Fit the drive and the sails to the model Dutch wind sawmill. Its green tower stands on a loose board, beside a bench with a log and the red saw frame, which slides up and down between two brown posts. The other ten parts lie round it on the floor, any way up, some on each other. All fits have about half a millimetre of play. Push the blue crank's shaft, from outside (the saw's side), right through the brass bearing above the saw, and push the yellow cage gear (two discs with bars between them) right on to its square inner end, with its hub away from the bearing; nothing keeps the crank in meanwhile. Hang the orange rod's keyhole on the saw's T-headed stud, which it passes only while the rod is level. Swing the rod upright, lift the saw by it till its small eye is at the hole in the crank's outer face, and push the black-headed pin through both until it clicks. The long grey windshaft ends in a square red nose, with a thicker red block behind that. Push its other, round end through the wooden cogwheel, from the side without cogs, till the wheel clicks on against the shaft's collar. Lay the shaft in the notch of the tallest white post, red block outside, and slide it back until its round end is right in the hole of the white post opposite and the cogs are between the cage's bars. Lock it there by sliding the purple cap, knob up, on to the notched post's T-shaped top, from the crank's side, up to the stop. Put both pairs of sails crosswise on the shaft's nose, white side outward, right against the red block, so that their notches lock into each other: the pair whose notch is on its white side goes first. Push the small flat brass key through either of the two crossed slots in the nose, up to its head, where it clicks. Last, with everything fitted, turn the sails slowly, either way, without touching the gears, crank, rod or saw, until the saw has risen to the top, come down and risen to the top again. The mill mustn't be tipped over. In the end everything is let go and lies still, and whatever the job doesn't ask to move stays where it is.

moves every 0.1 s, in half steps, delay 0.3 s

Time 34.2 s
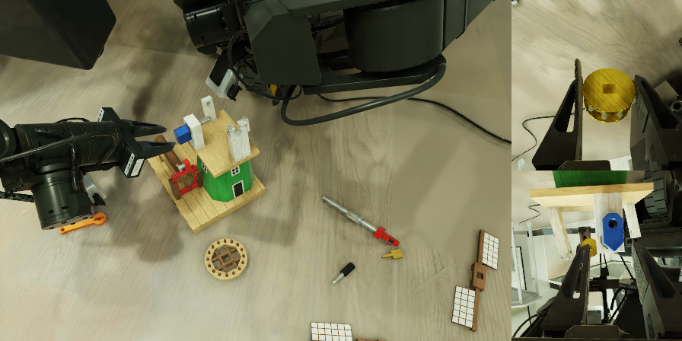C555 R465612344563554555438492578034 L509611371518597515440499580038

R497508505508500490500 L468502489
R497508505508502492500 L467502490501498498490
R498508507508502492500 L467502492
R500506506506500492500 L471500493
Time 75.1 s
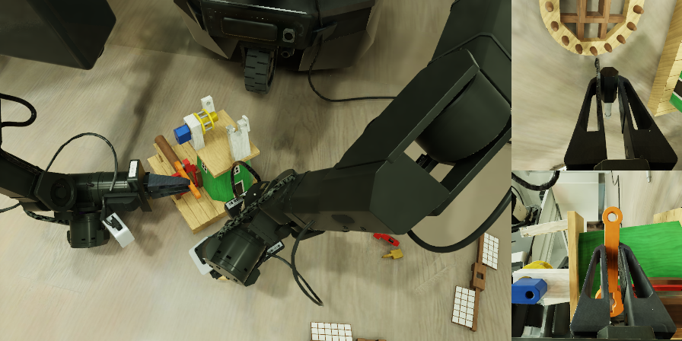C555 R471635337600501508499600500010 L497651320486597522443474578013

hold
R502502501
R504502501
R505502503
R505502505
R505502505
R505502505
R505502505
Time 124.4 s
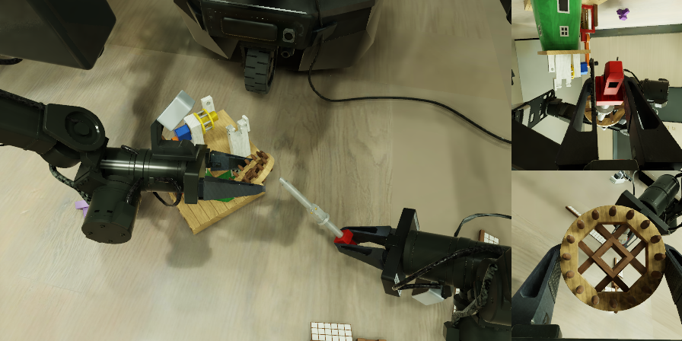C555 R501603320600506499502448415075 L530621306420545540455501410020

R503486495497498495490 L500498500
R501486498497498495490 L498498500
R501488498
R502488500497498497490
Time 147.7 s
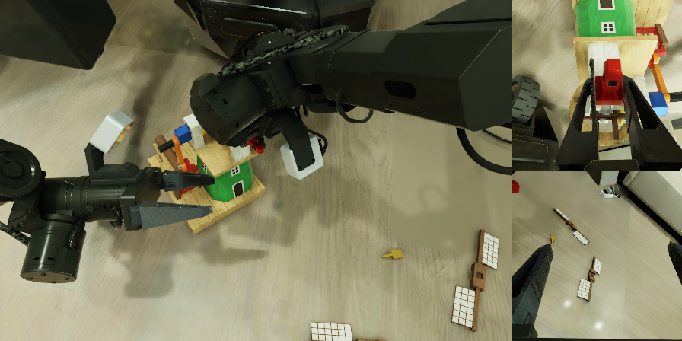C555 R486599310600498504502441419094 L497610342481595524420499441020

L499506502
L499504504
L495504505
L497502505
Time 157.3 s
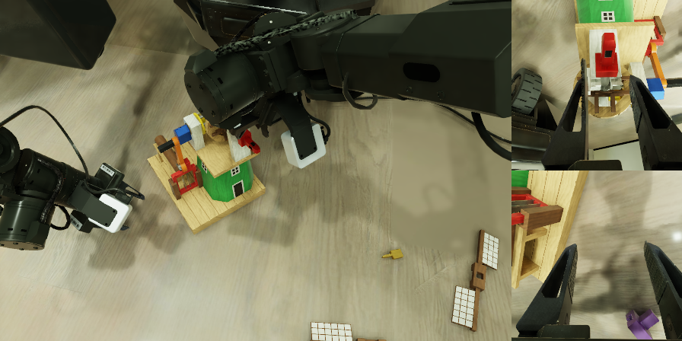C555 R442645329539590518443539428054 L497604342481595525419499441031

R437508522512530538500
R445504518508524533500
R452502516505520530500
R462502514504518524500
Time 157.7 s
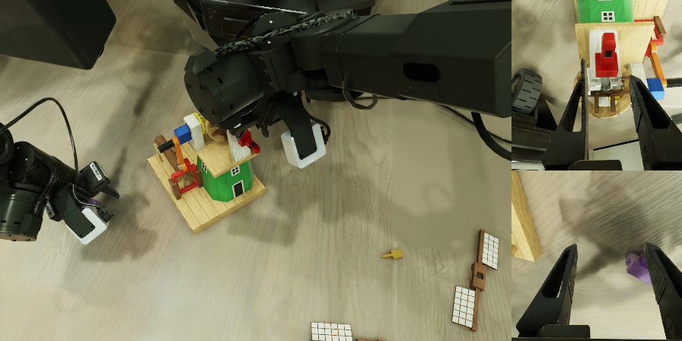C555 R427648334514597522418524448054 L497604342481595525419499441031

R474500511502512516500
R483500506501508510500
R494500501
hold
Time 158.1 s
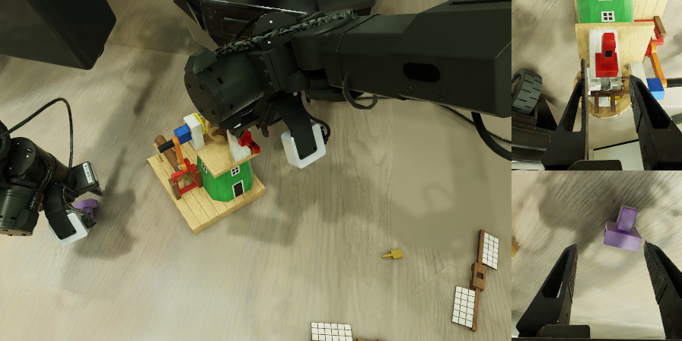C555 R419649336500597524409510459054 L497604342481595525419499441031

hold
hold
hold
R500500500
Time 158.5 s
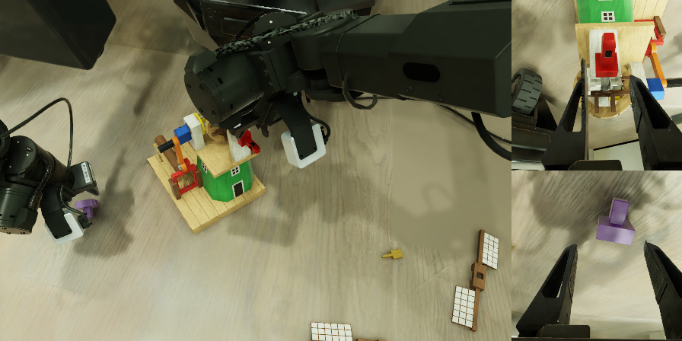C555 R418649337498597524408508461054 L497604342481595525419499441031

R498502500499504502500
R497504503493510506500
R498506507492514508500
R497510511492516510500
R496516509492516508500
R500512508495508505500
R501514512
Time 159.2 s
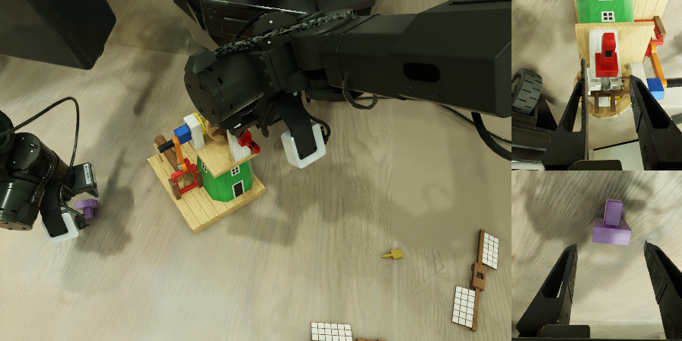C555 R417650336494598518404500471054 L497604342481595525419499441031

R502516510500502500500
R500518506
R498518507500504502500
R500516506
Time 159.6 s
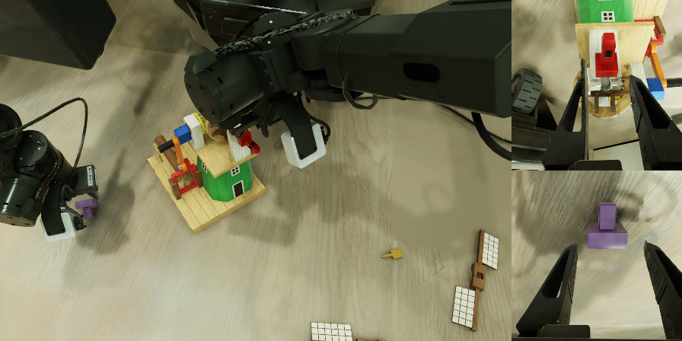C555 R417652337493598516404497474054 L497604342481595525419499441031

R501512506
R500512502
R500512502
R501512504
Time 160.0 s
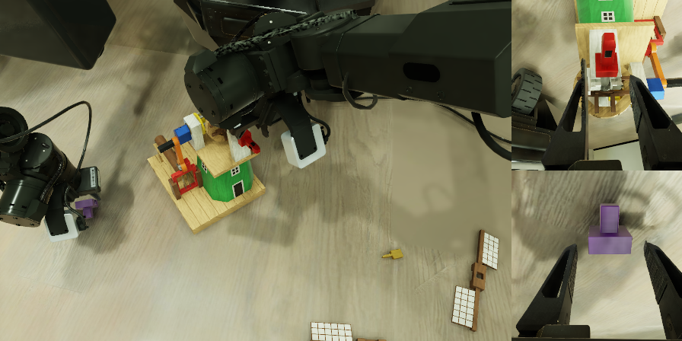C555 R416654339492598517403497475054 L497604342481595525419499441031

R500512502
R500512502
R500512502
R501512504
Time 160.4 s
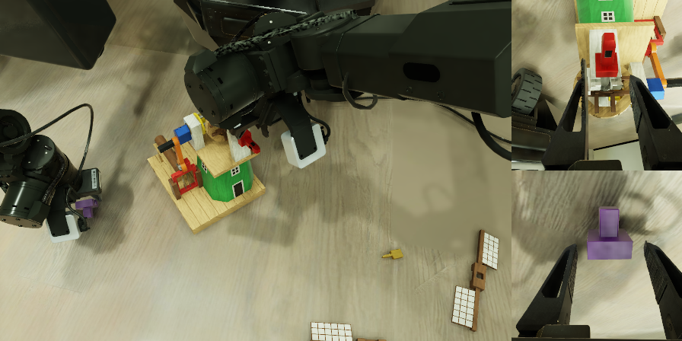C555 R416656339492598517403496475054 L497604342481595525419499441031

R501510504
R500510502
R500510502
R500510502
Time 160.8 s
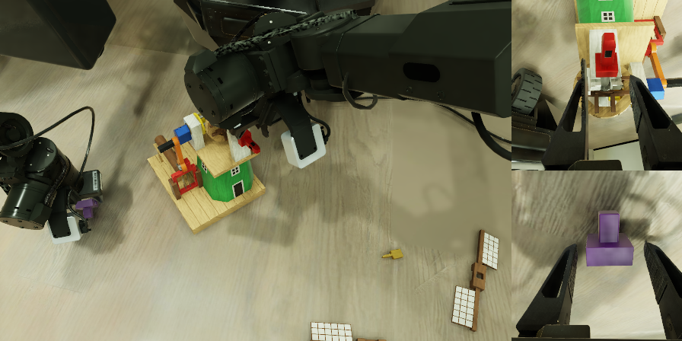C555 R416657339492598517403496476054 L497604342481595525419499441031

R501510504
R501510504
R502508501
R502506501498500500460
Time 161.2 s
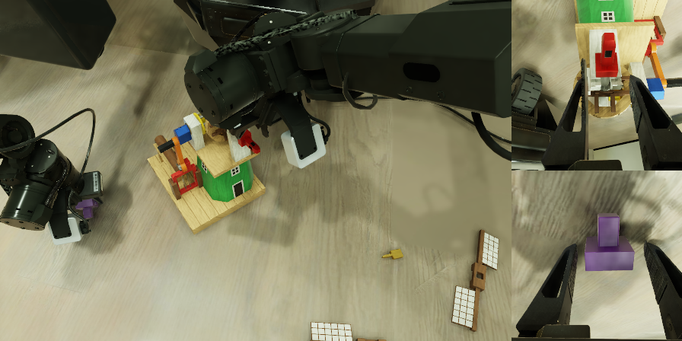C555 R416658339492598517403496476054 L497604342481595525419499441031

R502504501498500500460
R503504503500500498461
R503504505501498498468
R501504506502498500468
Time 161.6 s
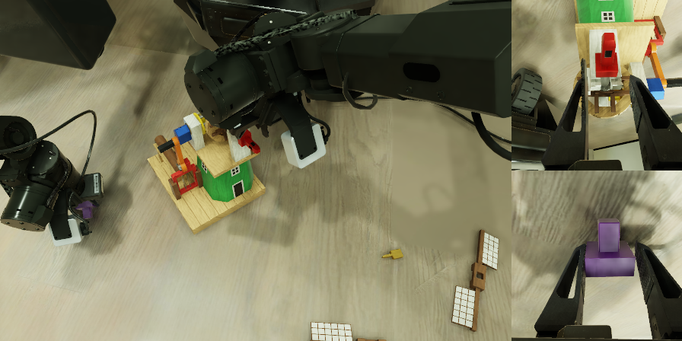C555 R416659338492599515403496476032 L497604342481595525419499441031

R501504506502500500468
R501504506
R501504506
R501504506
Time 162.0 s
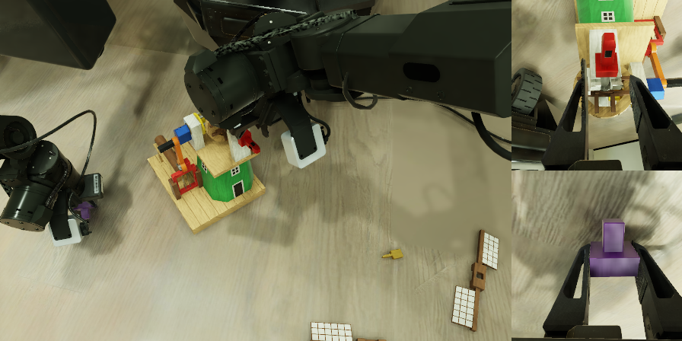C555 R416659338492599515403496476032 L497604342481595525419499441031

R501504506
R501502506
R501502506
R501504506
R501504506
R501498506 L500498498502498501500
R501494506 L499498496505496505500
R501482504 L498496490508492508500
R500470502 L499498486511490510500
R499470496 L499498486510490508500
R503468487495500497490 L500498485513488509500
R508466490497498495490 L499496486516486513500
R508466492497498495490 L501498481515486511500
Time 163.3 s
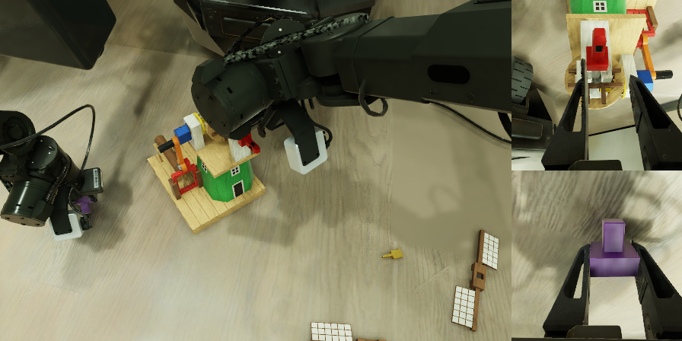C555 R416656340492598517403497475032 L495603340471591531424498436031

R517472487493496487490 L499496480516486513500
R523476486491494480490 L499496480518484514500
R519480487492494484490 L501498479513486511500
R517484485490494484490 L501500481513488509500
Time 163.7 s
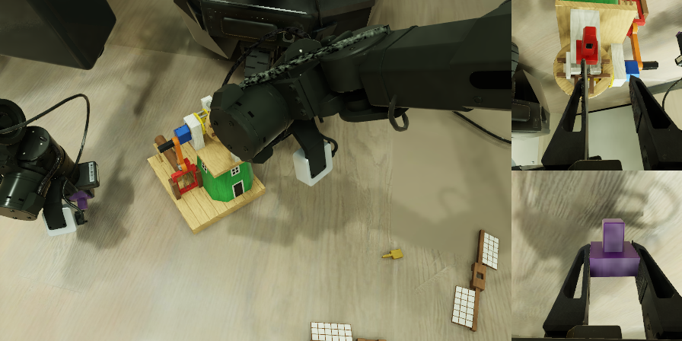C555 R418651340499599515404503473032 L494601338459582539430498429031

R525486483488494478490 L498496484516486513500
R523488484490494478490 L499498482515486511500
R520488482491492480490 L501498479515486511500
R520488482488492478490 L499496480516486513500
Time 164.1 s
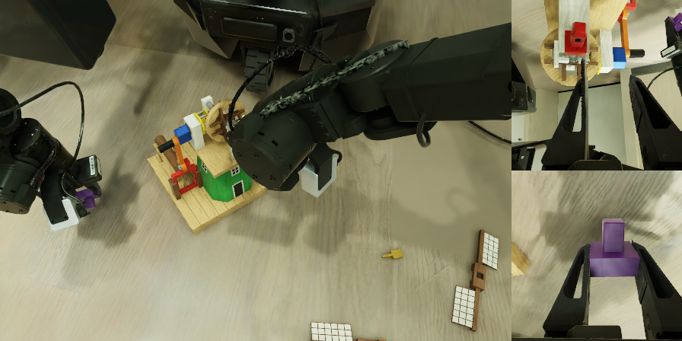C555 R424649338513599509407516468032 L494600335448573543437500423031

R520488482489494480490 L499498480515486511500
R519488485489494480490 L499498480515486511500
R523486484488492478490 L499498480516486513500
R519488485489492480490 L499498482515486511500
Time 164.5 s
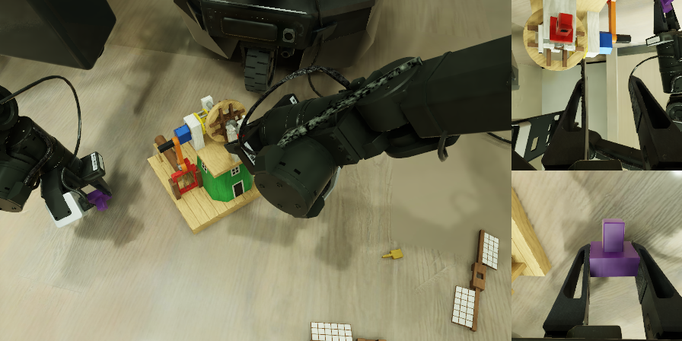C555 R429648336527596505411527462032 L493598332438564545443503418031

R520488482489492480490 L499498482515486511500
R520490482490492478490 L499496480516486513500
R521490484490494478490 L499500480513486511500
R521492484491494480490 L499500482515486511500
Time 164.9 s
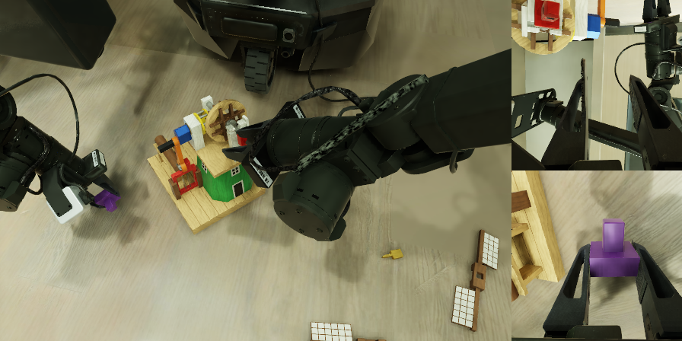C555 R434646335542591501419538454032 L492597329428552546450508414031

R524494490490492478490 L498498484517486512500
R522494488491492480490 L500500484515488511500
R520494489491492480490 L498500482514488513500
R523492486490492478490 L498500482516486513500
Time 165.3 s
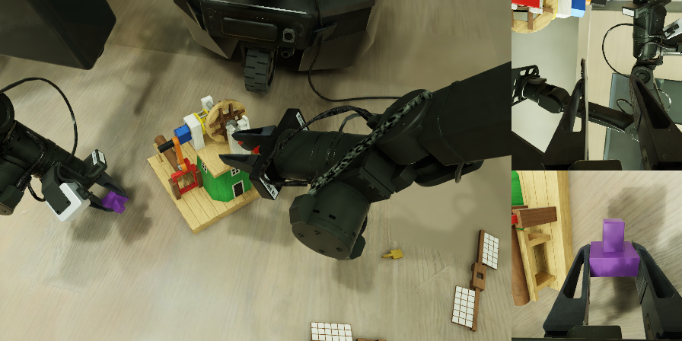C555 R440643332558581497431548446032 L491595326418537544459515410031

R521492486491492480490 L500502484515486511500
R522490488491494482490 L500500485515488511500
R524488488491494482490 L499500486515488511500
R524486488491494480490 L499500488515488511500
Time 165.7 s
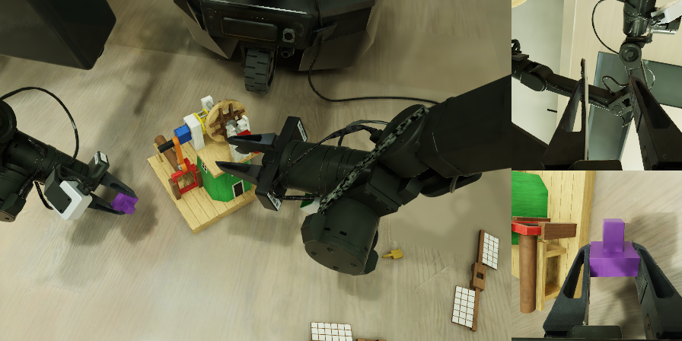C555 R445642330571571496442555439032 L489593321411524538466520408031

R518490489492496485490 L502502493510492508500
R514486490494498491490 L503502495507494504500
R516478490493498489490 L500500494508494506500
R519472487491498488490 L500500494508494508500
